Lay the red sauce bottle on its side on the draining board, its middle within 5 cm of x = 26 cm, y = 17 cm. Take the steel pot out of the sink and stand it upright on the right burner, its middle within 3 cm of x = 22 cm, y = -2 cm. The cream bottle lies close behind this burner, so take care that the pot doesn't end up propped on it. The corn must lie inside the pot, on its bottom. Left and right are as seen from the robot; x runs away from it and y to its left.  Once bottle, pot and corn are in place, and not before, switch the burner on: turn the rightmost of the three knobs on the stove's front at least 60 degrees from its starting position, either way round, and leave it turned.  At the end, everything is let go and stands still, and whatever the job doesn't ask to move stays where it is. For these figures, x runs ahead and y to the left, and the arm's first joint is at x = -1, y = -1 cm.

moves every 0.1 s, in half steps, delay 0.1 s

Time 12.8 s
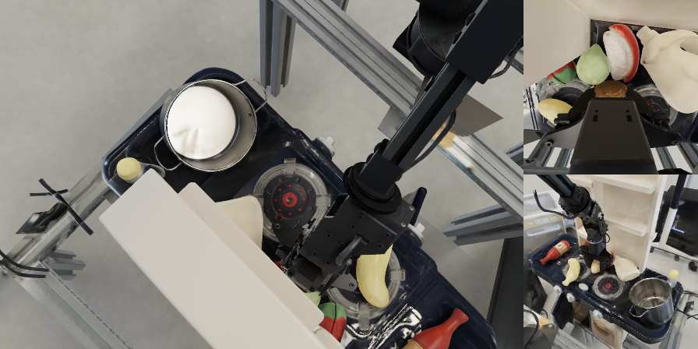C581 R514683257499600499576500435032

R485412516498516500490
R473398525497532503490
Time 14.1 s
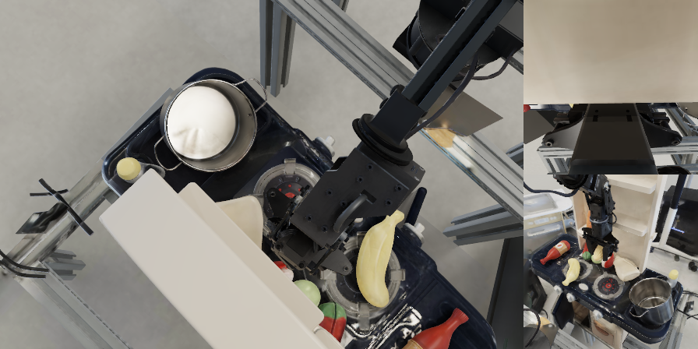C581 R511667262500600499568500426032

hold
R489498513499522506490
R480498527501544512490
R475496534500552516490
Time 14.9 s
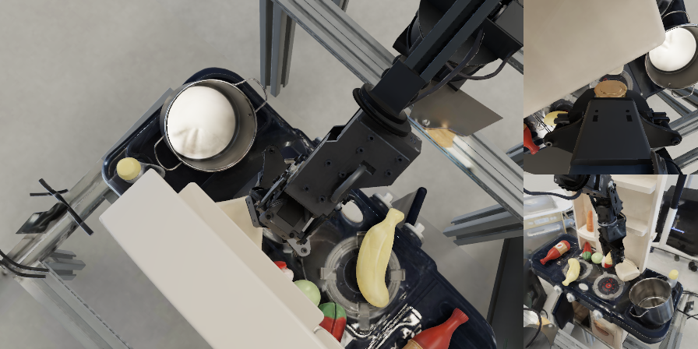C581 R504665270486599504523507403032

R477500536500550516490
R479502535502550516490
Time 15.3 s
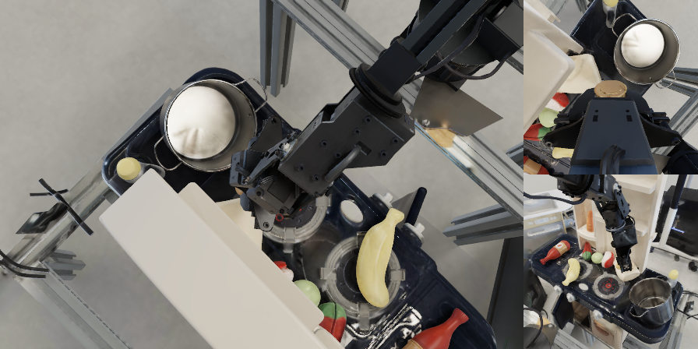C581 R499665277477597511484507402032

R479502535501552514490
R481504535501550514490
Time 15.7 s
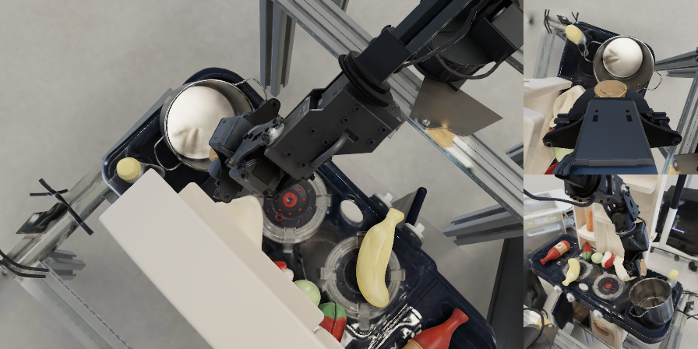C581 R494663283471594518447500415032

R481530533500544510490
R482550529497536507490
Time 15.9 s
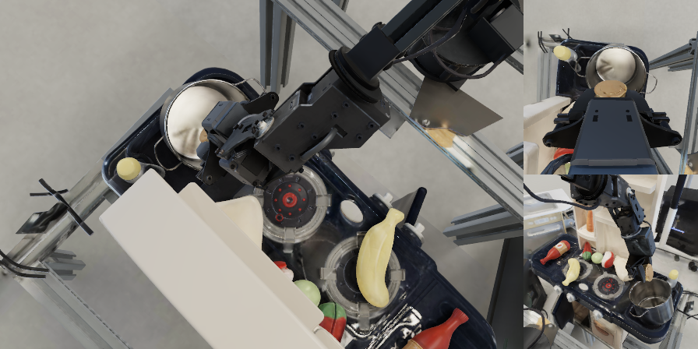C581 R492664286471593523433497426032

R485566524495528505490
R489570523498516500490
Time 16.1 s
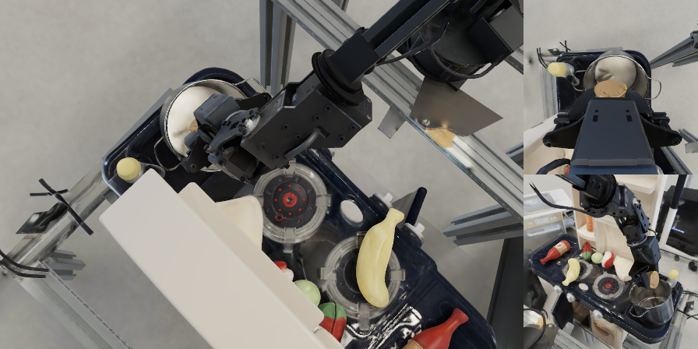C581 R489669289470592525424493435032

R492564520500506498490
R496550517
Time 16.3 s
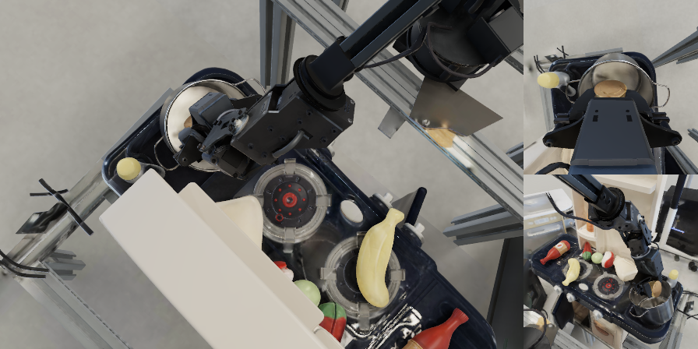C581 R487675290470592525422491439032

R501538514
R504522507501500496514
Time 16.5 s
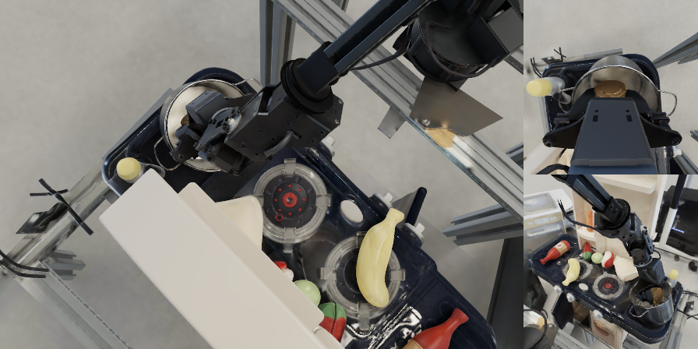C581 R486679292470592525421491439032

R507514503501500496508
R506510501500500498506
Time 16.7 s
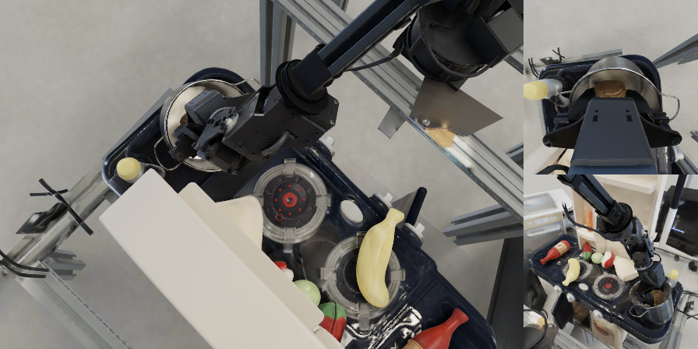C581 R486680292470592526421492439036

R507510503
R507508503
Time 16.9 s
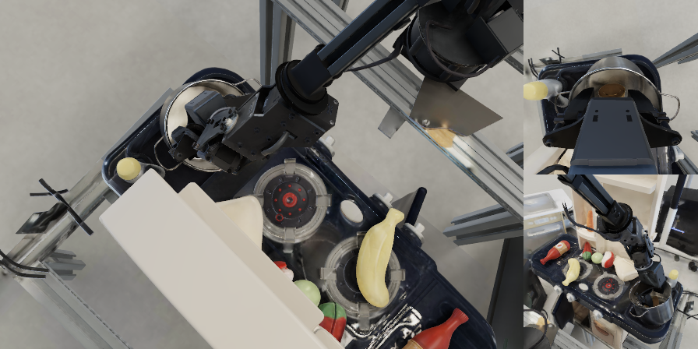C581 R486680292470592526421491440040

R507508503
R504506501
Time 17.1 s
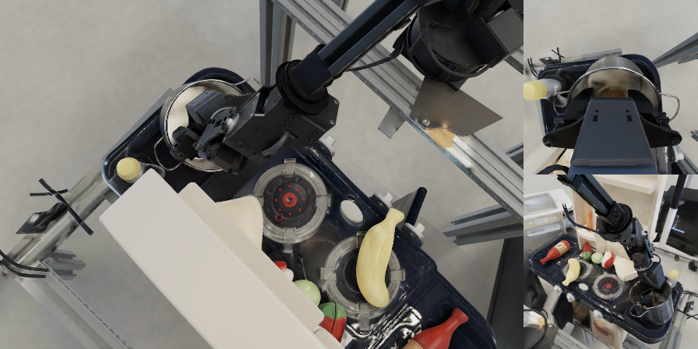C581 R486680292471592526421492440040

R502504500
hold
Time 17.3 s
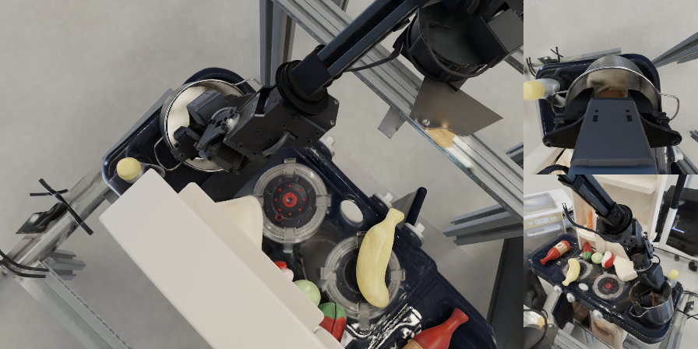C581 R486681292471592526421492439040

hold
hold
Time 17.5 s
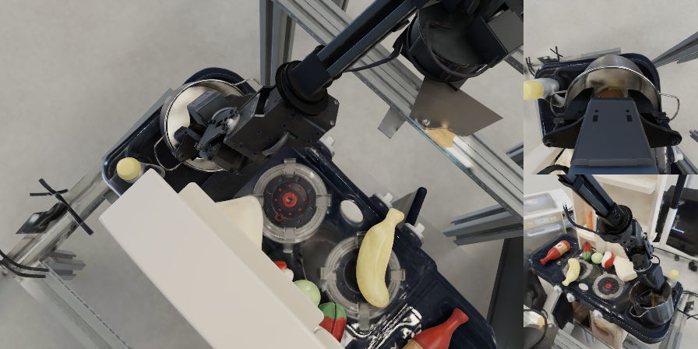C581 R487681292471592526421492439040

R509474494495518505500
R515446486488538511500
R514432480485546514493
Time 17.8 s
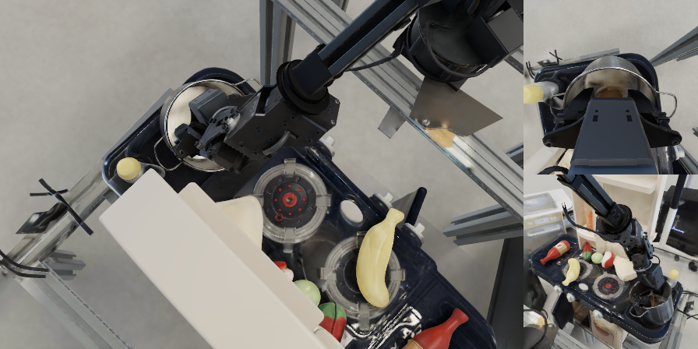C581 R488679293472592527416490447040

R511430475483544516493
R494446481483546516495
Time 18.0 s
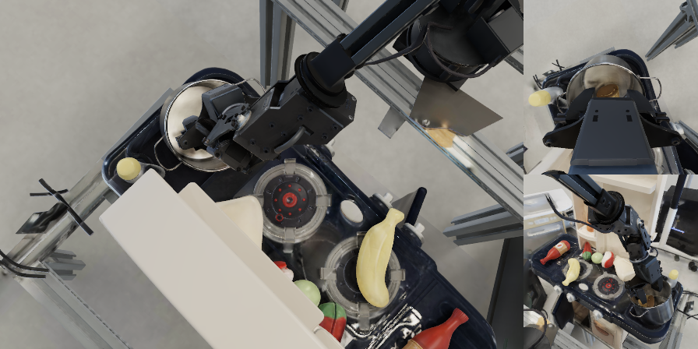C581 R490673292473592528409485462035

R481458488483546516500
R470472496485546516500
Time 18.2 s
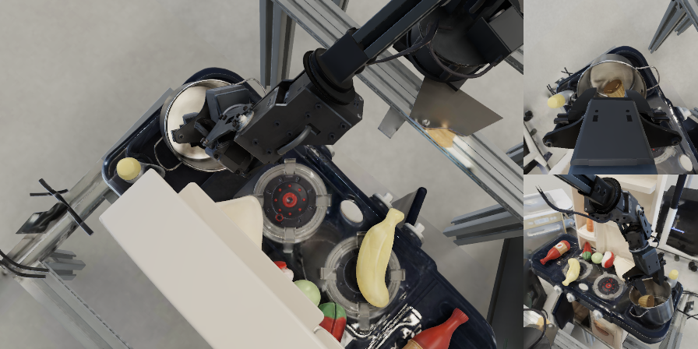C581 R489669290473592527405478478033

R463478500485546516500
R461482507485546514500
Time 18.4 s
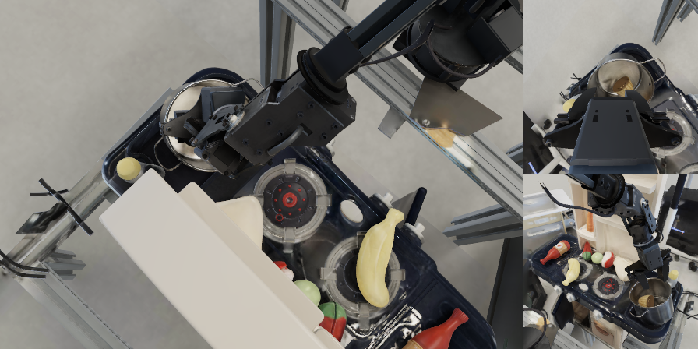C581 R487667290471592526404471495033

R462486505486544511500
R478490503491526506500
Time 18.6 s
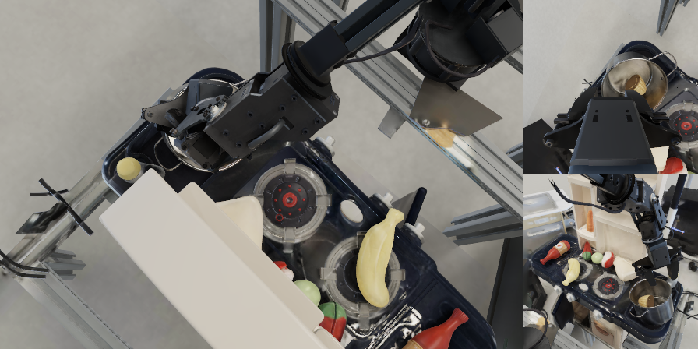C581 R483665291470592526406467512033

R491494498497508503500
R499496496
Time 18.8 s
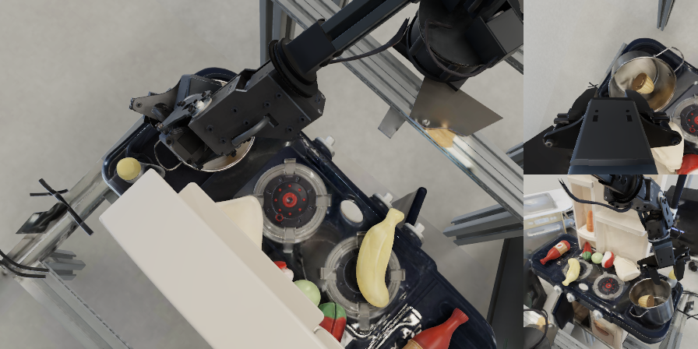C581 R481665291471592526408465518033

R499496496
R497496497
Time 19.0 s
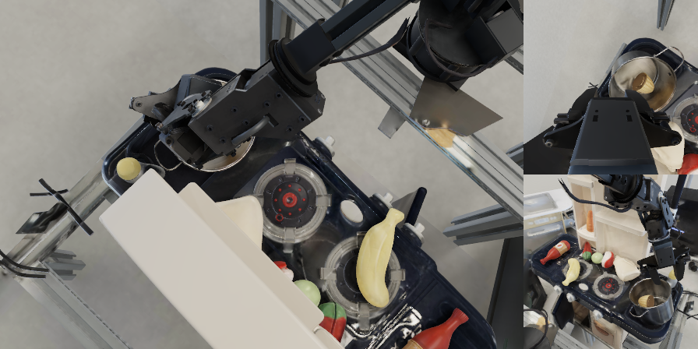C581 R481665291471592526408465519033

R497496497
R499496496
hold
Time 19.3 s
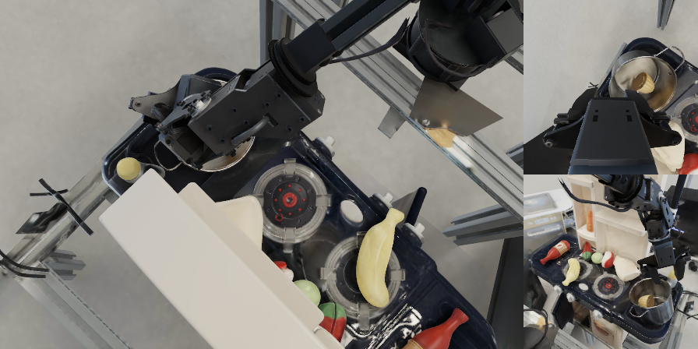C581 R481664291471592526408465519033

hold
hold
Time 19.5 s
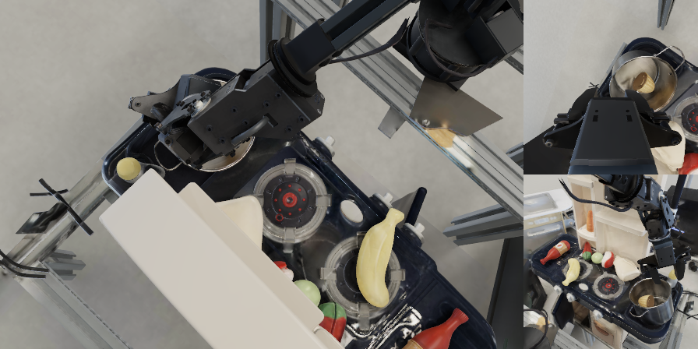C581 R481664291471592526408465519033

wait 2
R492528508
R484556518
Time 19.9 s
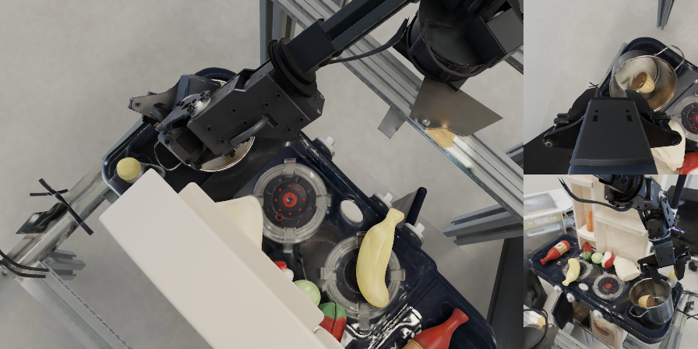C581 R481665291471592526408465520033

R482566520
R490550521
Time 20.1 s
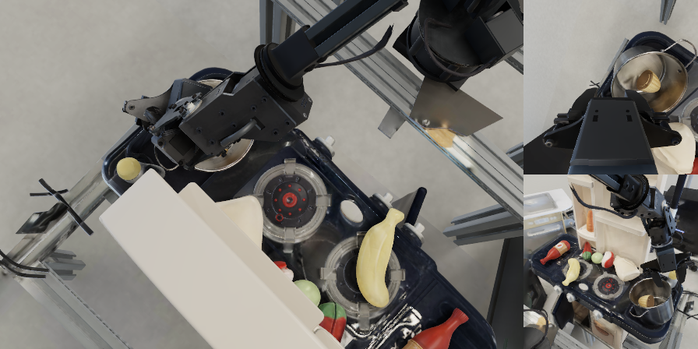C581 R478670291470592524409465521033

R495536515
R500520510502498500468
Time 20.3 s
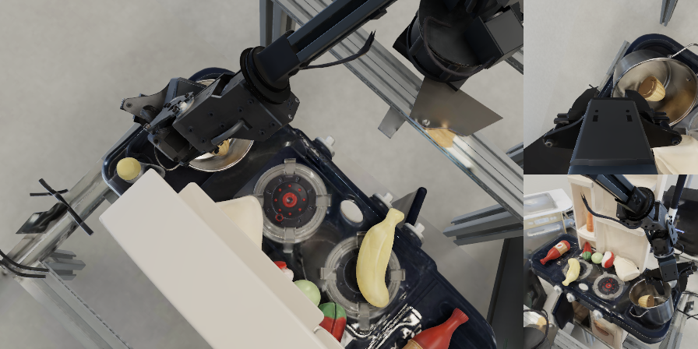C581 R477674293471592525409465522033

R502510508502498500468
R501506504502498500482
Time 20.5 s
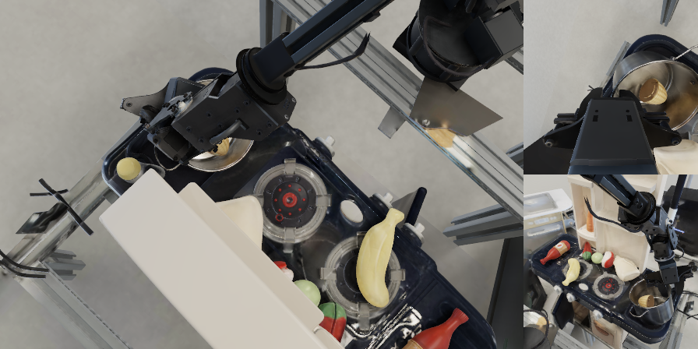C581 R477675293471592525409465522012

R501504504
R501504504
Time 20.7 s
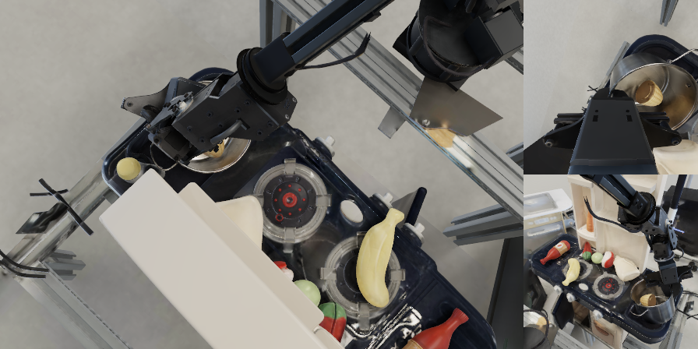C581 R477675293471592525409465522005

R501504504
R508482500
R516460496
R521456493490506490497
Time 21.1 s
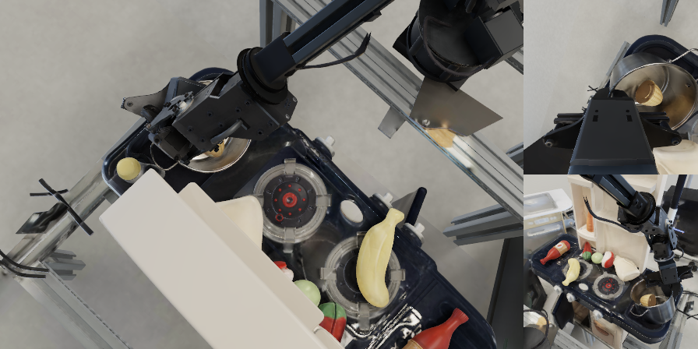C581 R478674294471592526409465522005

R520454489476510483497
R521460491470514478497
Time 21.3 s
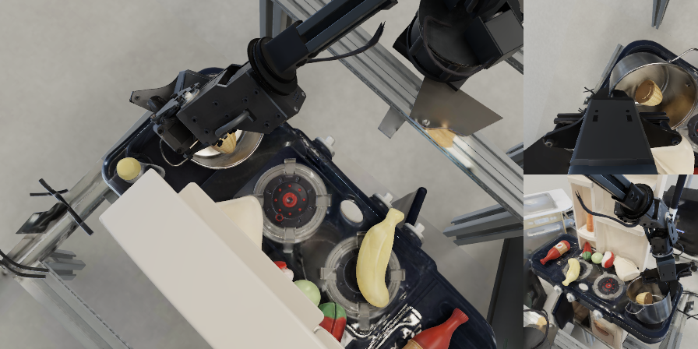C581 R481671294477595524407472525005

R522460489468516478497
R518458490469516480497
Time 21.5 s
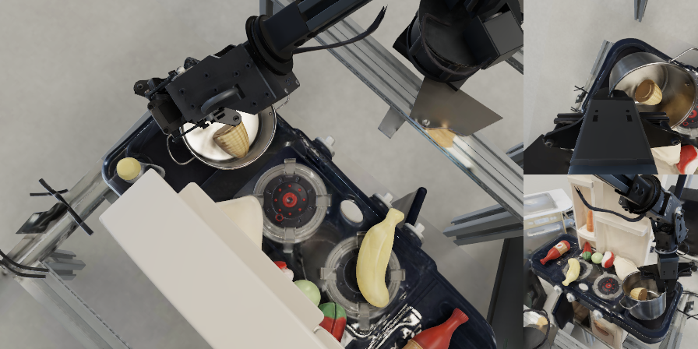C581 R484668293488598515407483532005

R517456494471516480497
R507468496481508490497
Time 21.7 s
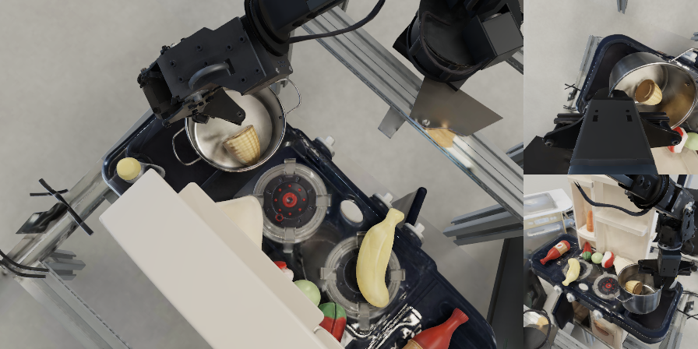C581 R486665293497600506408495539005

R499482496492502500497
R497488495
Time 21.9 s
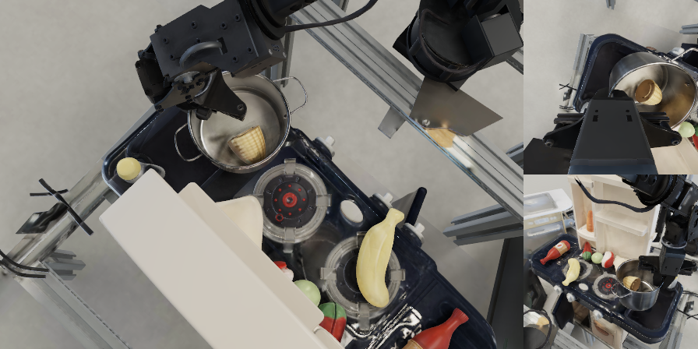C581 R487664293500600502409499542005

R498490492
R498488492
R498490492
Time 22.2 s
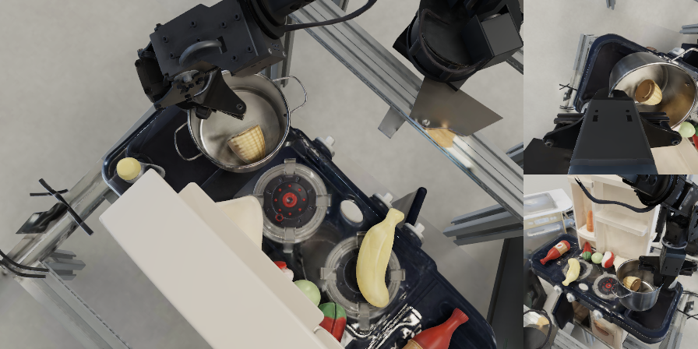C581 R487664293500600502409499542005

R499490496
R500494498
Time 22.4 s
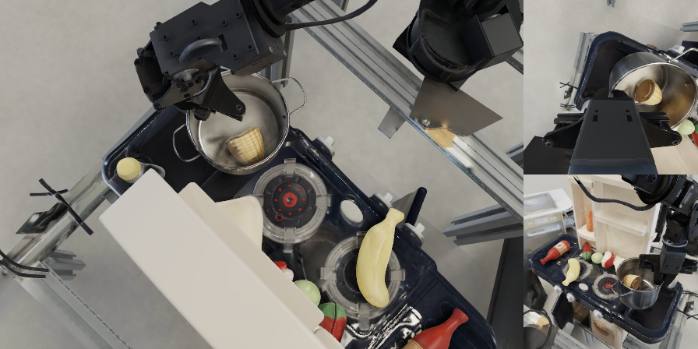C581 R487663293499600501409499542005

hold
hold
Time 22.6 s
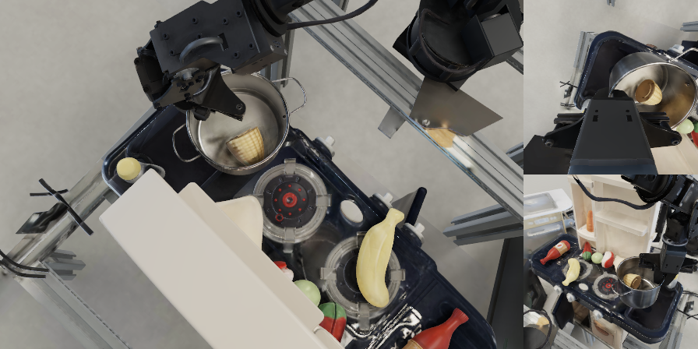C581 R486662292499600500409499542005

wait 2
R524502488500514500497
R550504476500528500497
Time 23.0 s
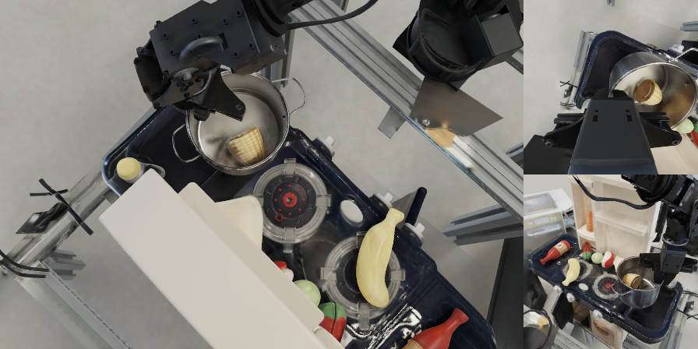C581 R487662292499600500410499543005

R567504468500534500497
R569508468500532500497
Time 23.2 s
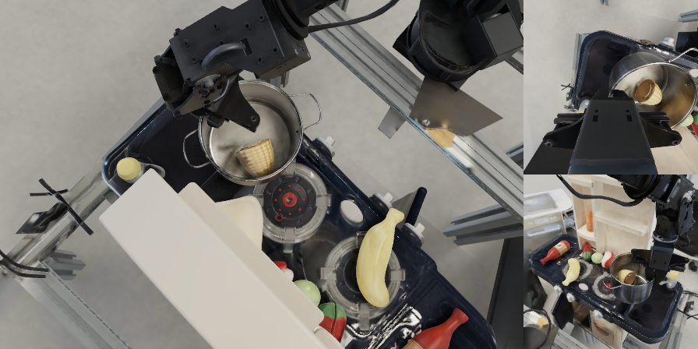C581 R492662290499600500415499553005

R564508467500532500497
R563510469500532500497
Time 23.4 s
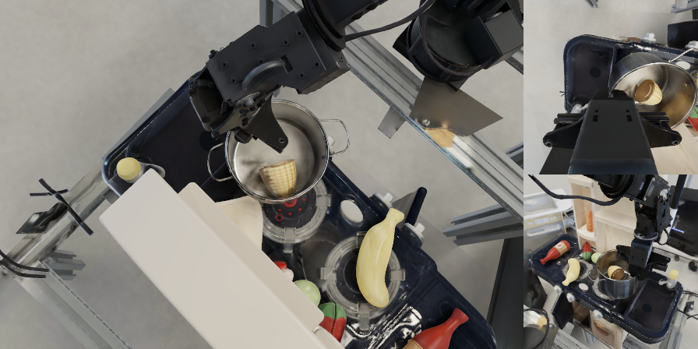C581 R498662286499600500423499563005

R548528469500518500497
R532546470500508500497
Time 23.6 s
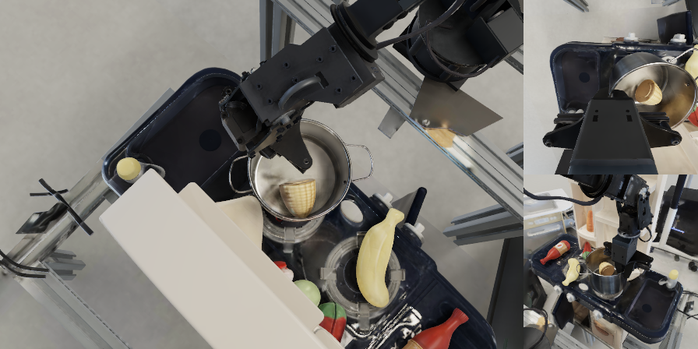C581 R504663283498600500429499571005

R519556483
R511560495
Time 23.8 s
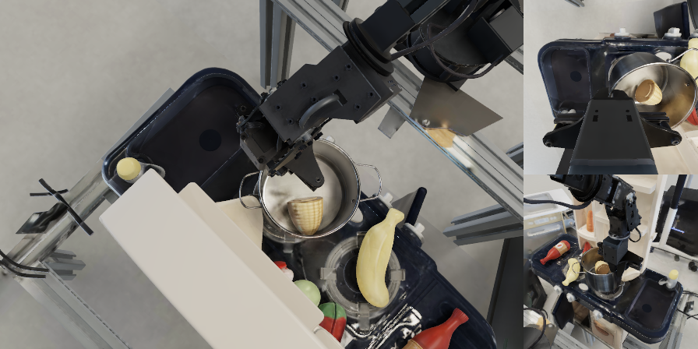C581 R506666280496600498430499572005

R507544503
R507528503
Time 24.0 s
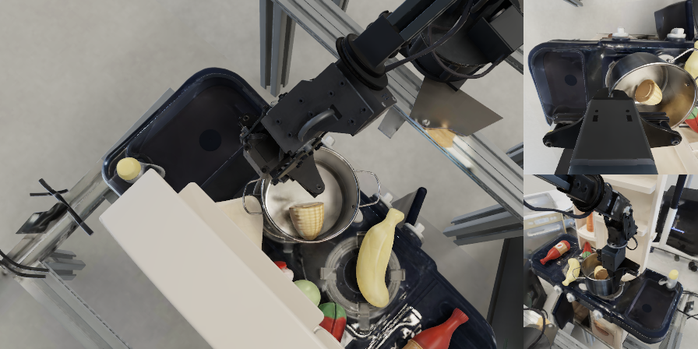C581 R506671279497600499430499572005

R507516503502502498520
R507512503502502498520
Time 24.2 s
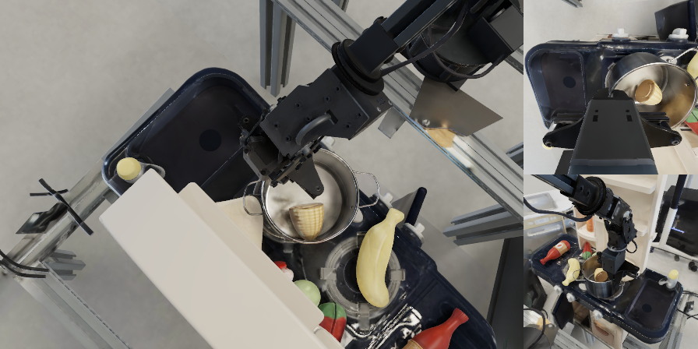C581 R506672279497600498430499572007

R507510503502502498515
R505510503
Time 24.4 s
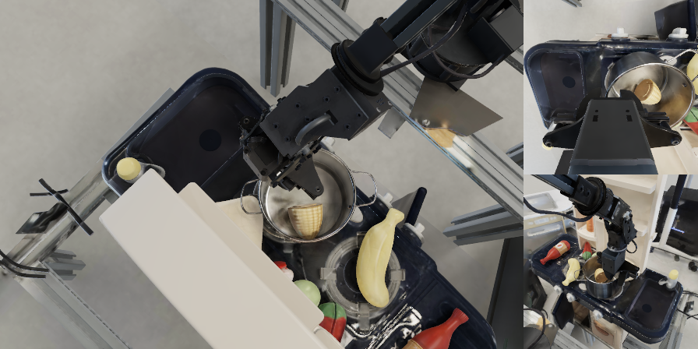C581 R506672279497600498430499572022

R507510505
R505510505
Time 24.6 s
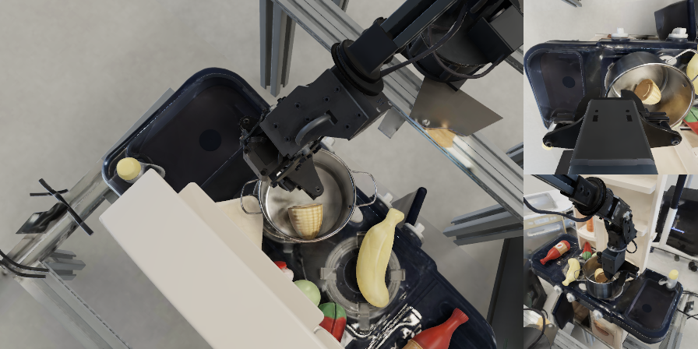C581 R506672279497600498430499572023

R505508503
R502506502
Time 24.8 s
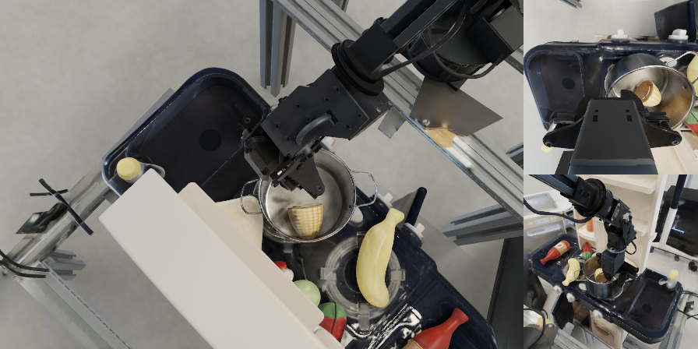C581 R506673279498600499430499572023

hold
hold
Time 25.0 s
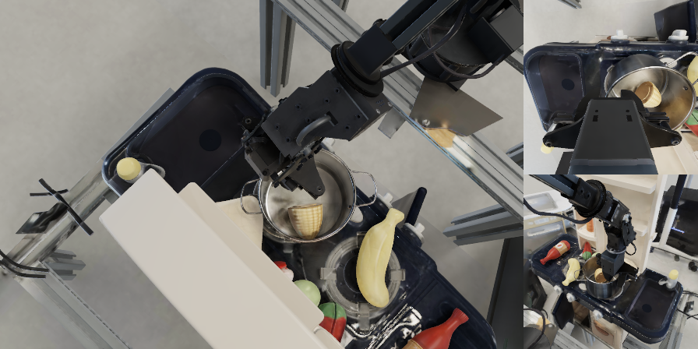C581 R506673279498600499431499572023

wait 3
R500470500
R500440500
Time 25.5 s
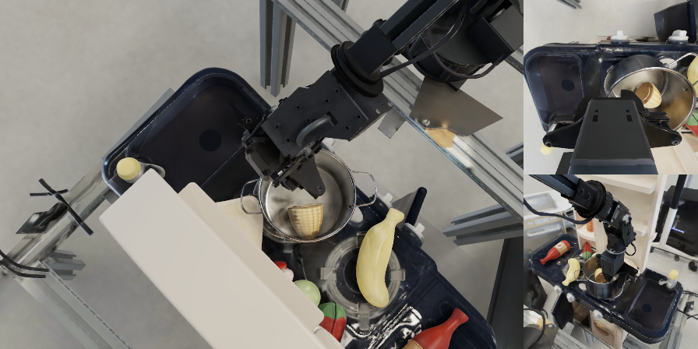C581 R507673280499600499431500572023

R510420510
R514414517497500505500
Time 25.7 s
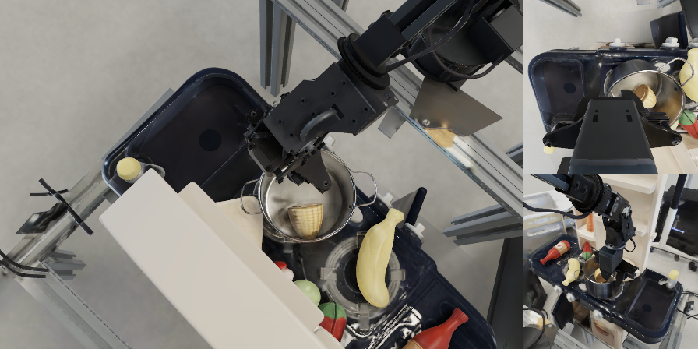C581 R508668281501600501431500572023

R539444534494500508500
R553474543492500512500
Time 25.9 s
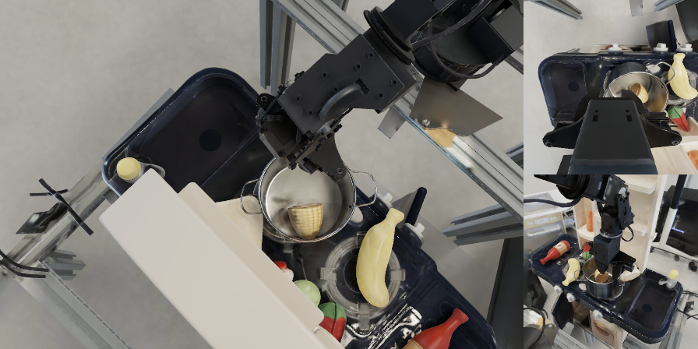C581 R511661282500600500431500572023

R567504550494498510500
R566518548492498510500
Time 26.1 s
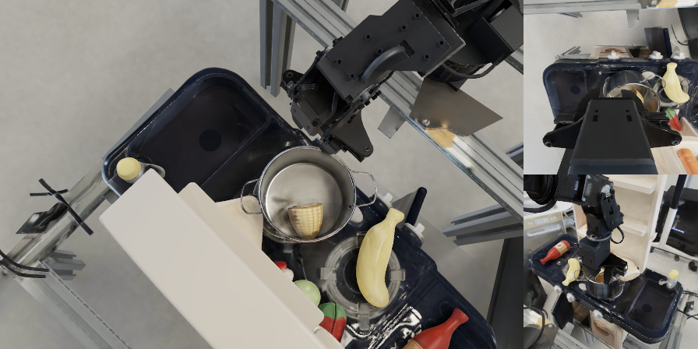C581 R517660287497600497431500573023

R544554531495498507500
R518584514
